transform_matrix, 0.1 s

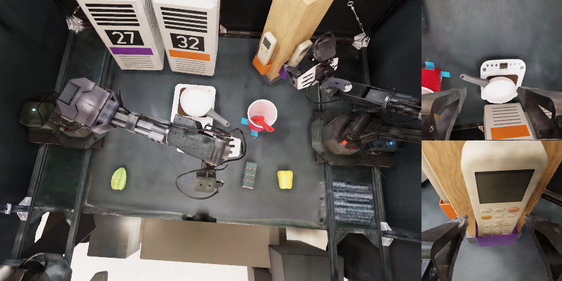R 222 -275 150, 72 48 -49, 54 -84 -2, 68. L -86 4 216, 33 12 -93, -2 99 13, 68. Camera -266 -15 873, 26 1 -97, 7 -100 1
right matrix: 0.424 0.543 0.724 0.222 0.250 -0.839 0.483 -0.275 0.870 -0.024 -0.492 0.150; gripper: 0.068
left matrix: -0.943 -0.017 0.334 -0.086 0.027 0.992 0.124 0.004 -0.333 0.126 -0.934 0.216; gripper: 0.068

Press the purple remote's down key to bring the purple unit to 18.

right matrix: 0.423 0.545 0.724 0.218 0.248 -0.838 0.487 -0.278 0.872 -0.026 -0.489 0.153; gripper: 0.069
left matrix: -0.942 -0.019 0.335 -0.086 0.023 0.992 0.122 0.004 -0.334 0.122 -0.934 0.217; gripper: 0.069
